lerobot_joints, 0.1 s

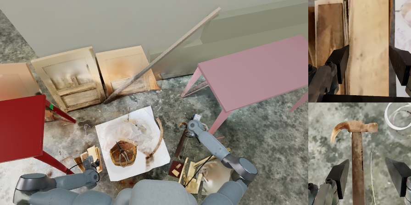R joints -17 49 -40 80 120 -25 62, 543 -258 158, 27 -10 -96, -34 -94 0, 51. L joints 28 -15 77 -100 -109 -25 -32, 280 457 83, 46 22 -86, 43 -90 0, 50. Camera 67 22 1544, 44 1 -90, 5 -100 2
{"right_j1.pos": -16.8, "right_j2.pos": 49.5, "right_j3.pos": -39.6, "right_j4.pos": 79.7, "right_j5.pos": 120.3, "right_j6.pos": -24.7, "right_j7.pos": 61.9, "right_grip.pos": 51, "left_j1.pos": 28.5, "left_j2.pos": -15.3, "left_j3.pos": 76.7, "left_j4.pos": -99.7, "left_j5.pos": -108.7, "left_j6.pos": -24.7, "left_j7.pos": -32.2, "left_grip.pos": 49}

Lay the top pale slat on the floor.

{"right_j1.pos": -16.8, "right_j2.pos": 49.5, "right_j3.pos": -39.6, "right_j4.pos": 79.7, "right_j5.pos": 120.3, "right_j6.pos": -24.7, "right_j7.pos": 61.9, "right_grip.pos": 51, "left_j1.pos": 26.2, "left_j2.pos": -13.5, "left_j3.pos": 74.7, "left_j4.pos": -99.7, "left_j5.pos": -112.3, "left_j6.pos": -22.1, "left_j7.pos": -32.4, "left_grip.pos": 36}
